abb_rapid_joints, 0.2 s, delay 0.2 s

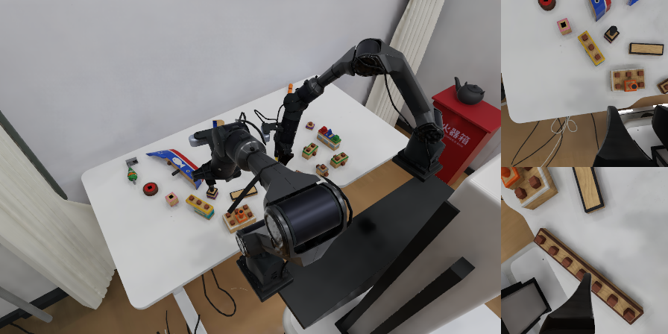R joints 37 133 -77 36 37 -49, 286 8 99, -15 36 -92, 81 -50 -32, 77. L joints -5 54 -32 6 50 0, 194 294 298, 33 2 -94, -17 -98 -9, 37. Camera -257 508 932, 53 -37 -77, -57 -82 0
T_ROB_R: MoveAbsJ [36.7,132.5,-77.2,35.8,37.4,-48.6], vmax, fine, tool0;
T_ROB_R: g_MoveTo 77.5;
T_ROB_L: MoveAbsJ [-5.5,53.6,-31.7,5.8,50.2,-0.1], vmax, fine, tool0;
T_ROB_L: g_MoveTo 37.0;

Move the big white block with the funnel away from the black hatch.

T_ROB_R: MoveAbsJ [45.3,135.0,-78.4,44.7,26.9,-61.7], vmax, fine, tool0;
T_ROB_R: g_MoveTo 78.2;
T_ROB_L: MoveAbsJ [-5.3,53.7,-31.8,4.7,50.4,0.9], vmax, fine, tool0;
T_ROB_L: g_MoveTo 36.0;
